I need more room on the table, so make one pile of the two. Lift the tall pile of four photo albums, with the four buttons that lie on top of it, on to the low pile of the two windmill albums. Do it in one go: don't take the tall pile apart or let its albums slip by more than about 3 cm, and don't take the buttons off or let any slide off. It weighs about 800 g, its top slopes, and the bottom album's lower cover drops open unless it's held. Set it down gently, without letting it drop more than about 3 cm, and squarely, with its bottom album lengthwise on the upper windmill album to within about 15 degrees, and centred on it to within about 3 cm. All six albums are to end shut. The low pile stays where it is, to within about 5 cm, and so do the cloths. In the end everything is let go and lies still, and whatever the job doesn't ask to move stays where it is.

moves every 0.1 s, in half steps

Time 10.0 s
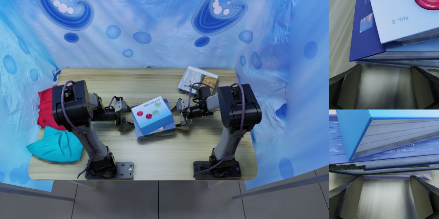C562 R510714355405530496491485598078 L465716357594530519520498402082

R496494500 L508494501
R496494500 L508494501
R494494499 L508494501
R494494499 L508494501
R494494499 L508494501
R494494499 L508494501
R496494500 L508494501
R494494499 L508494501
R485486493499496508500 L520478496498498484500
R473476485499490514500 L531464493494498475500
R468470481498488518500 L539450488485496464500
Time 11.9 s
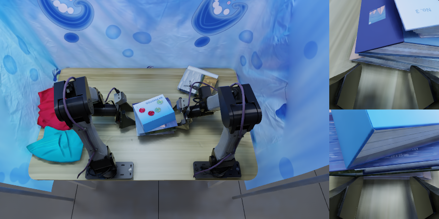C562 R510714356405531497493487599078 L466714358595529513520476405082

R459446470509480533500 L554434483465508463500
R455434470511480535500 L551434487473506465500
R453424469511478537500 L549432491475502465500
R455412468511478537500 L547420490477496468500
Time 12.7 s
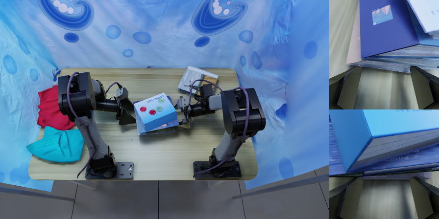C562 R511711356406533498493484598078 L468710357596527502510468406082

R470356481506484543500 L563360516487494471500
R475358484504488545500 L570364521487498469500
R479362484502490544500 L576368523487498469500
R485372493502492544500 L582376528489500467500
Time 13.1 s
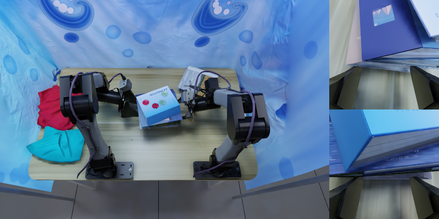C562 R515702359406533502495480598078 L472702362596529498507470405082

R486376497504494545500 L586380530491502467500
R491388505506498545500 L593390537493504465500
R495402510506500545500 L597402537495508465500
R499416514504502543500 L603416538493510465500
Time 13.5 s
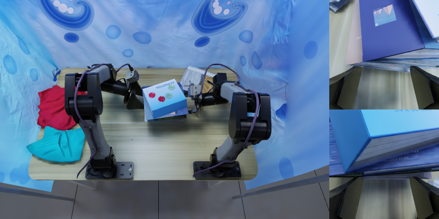C562 R522695364406533507499476597078 L479696369595530493502471404082

R500426518500504542500 L605428538491512463500
R500432518498506540500 L609434537491512463500
R502434520498508538500 L611432537491514463500
R504434524497508534500 L615430535493514463500
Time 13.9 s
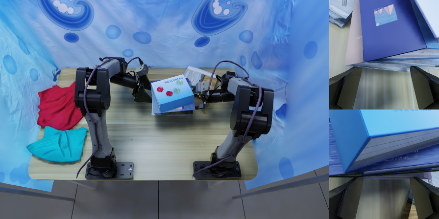C562 R532695371407534515506474596078 L490696378595528485494472404082

R505436529497510532500 L617430533491516463500
R502440526495508532500 L618432527489516463500
R502442526493508529500 L618434523489516463500
R498446524491506529500 L615434517487516465500
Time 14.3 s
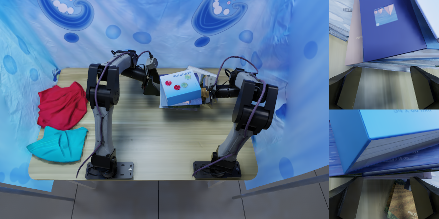C562 R541695378410538521510472596078 L500697388595526480488474404082

R494448526491506527500 L615434515487516465500
R491452527491504527500 L615436513489516465500
R488456525489504527500 L612438507487516467500
R482458524489502527500 L608438502487516467500
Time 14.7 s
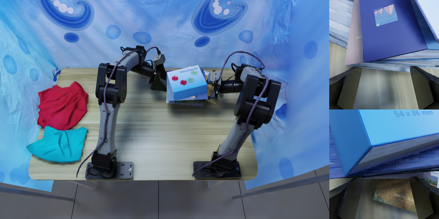C562 R549696384413543523512473595078 L508699395594524478485472405082

R477458526489504527500 L608438500489518467500
R471458525489502529500 L605436496489518467500
R467458525489502531500 L601436494489518467500
R462458518487504535500 L595436489489518471500
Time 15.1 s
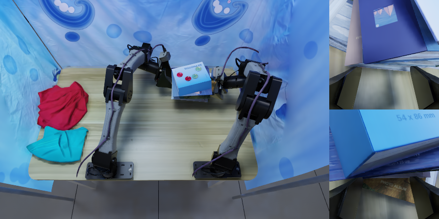C562 R556698391415547525512472595078 L514702402595522476483472405082

R456456516486506537500 L593436489489516471500
R453452512488508539500 L589436490491514473500
R449452511488508541500 L583438494494512475500
R445450511490508541500 L580432502506508474500
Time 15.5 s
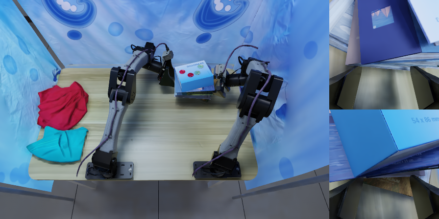C562 R559698394417548528516473595078 L518705405595521477485466407082

R443452509492508539500 L578426507518506476500
R439452506492508539500 L572422505524504476500
R439452504492508537500 L571406511536502481500
R438452502495506536500 L569406513542500484500
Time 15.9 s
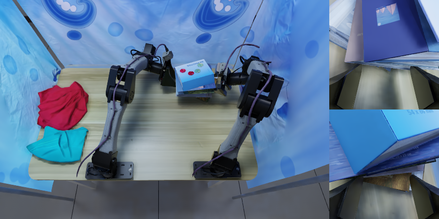C562 R562698397419548532520472594078 L519708406596518481489462408082

R436452498493504535500 L567408514546498486500
R434452492493504533500 L567410514549500489500
R433452490493504533500 L567412516551500489500
R433452486493504533500 L567416514551502491500
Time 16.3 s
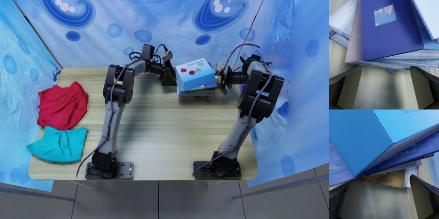C562 R564699400421549537524470592078 L519707408598518487493467406082

R431450485493502531500 L567420512551504493500
R429448483493502531500 L569422511549508493500
R427448483493500531500 L569426509547510492500
R424450479491498531500 L569426509545512492500
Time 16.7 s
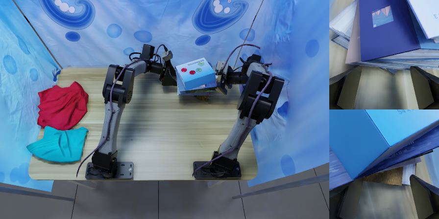C562 R565699401423550540528469591078 L519706409598517488493471405082

R424450479493496531500 L571426509545512490500
R422458474491494531500 L569436509541510494500
R421464468487494531500 L568450506535510495500
R421470464485494531500 L566458506532508497500
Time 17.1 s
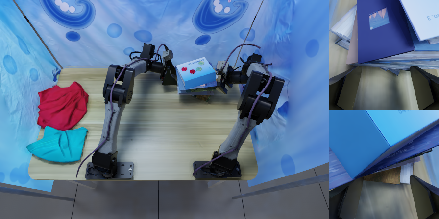C562 R566699402425551542529469590078 L520706410598519489494475403082

R421474462483494531500 L564468504530508499500
R429482461481494526500 L554478507528506501500
R438490458478496522500 L545488514528502503500
R448496459476500518500 L536490524528498505500
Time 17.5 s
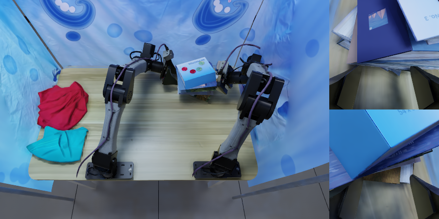C562 R566699402425551542529469590078 L520706410598519489494476403082

R458500458477502514500 L525490533530494505500
R468504457475504512500 L514492542529492507500
R480508456475506508500 L503494551531488509500
R486510452473506505500 L493496550529488511500
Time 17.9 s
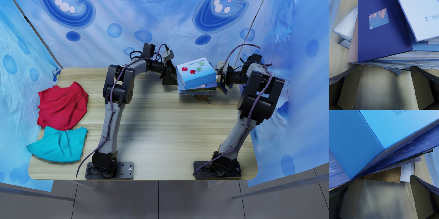C562 R566700402426552542530470590078 L520706411597520490495477403082

R491510451473508505500 L483498551529488513500
R499506444470516503509 L470496541526490521505
R508504436466524501509 L455496534523488528505
R513498427464530501506 L439486526521488532500
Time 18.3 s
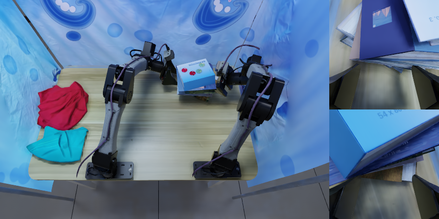C562 R566700399427554542534475591086 L519707411596526490496479402087

R519490425466532499500 L430474521519486534500
R523486428470532497500 L428450521521488532500
R523486432472532495500 L427430527525488529500
R520490436474528496500 L430416536530488525500
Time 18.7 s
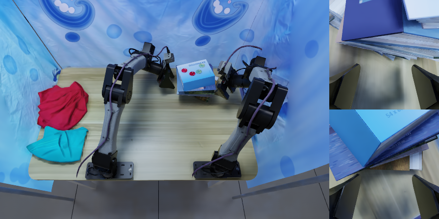C562 R568696392432558546544481588086 L514708406592537489499474403087

R516486435476528496500 L432402538534488521500
R514480433478528496500 L436394538536488520500
R510486441480524496500 L446410539535488517500
R509496453482518498500 L454428542531488513500
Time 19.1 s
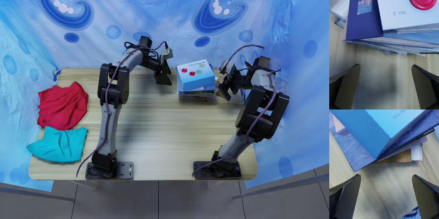C562 R569691387437559550550482585086 L510699406590542491501478402087

R508512463482514498500 L460446542529490511500
R508520463480512500500 L460458542527490511500
R505520464482512500500 L462458545527490509500
R505518464482510500500 L462456545527490509500
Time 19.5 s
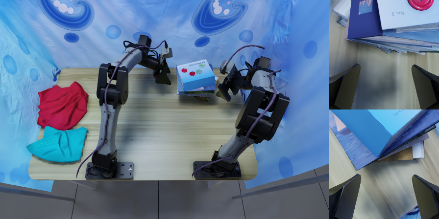C562 R570692385438561549552485584086 L508698407589544493503480402087

R505512470486508499500 L468456541526492506500
R504502482492506497500 L481464530522494504500
R503500490 L494482518512498503500
R500500496 L502502504
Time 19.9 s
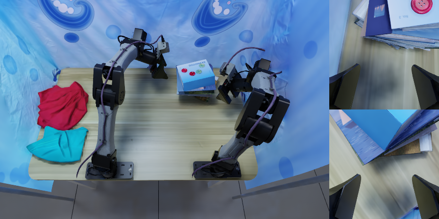C562 R570693382440564549555489583086 L504692411588547501506490401087

L502512502
L502516498
L504514498
L504514496
L504512498
L502514498
L502512498
L502512498
L502512498
